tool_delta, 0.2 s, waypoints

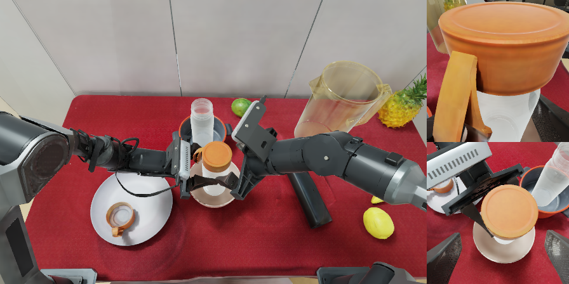R 52 482 246, -57 76 31, 50 1 87, 90. L 14 572 273, 95 32 4, 5 -3 -100, 63. Camera 702, 2 85 53, 100 -2 0

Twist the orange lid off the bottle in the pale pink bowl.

R507502507499500500501 L492503502497500502489
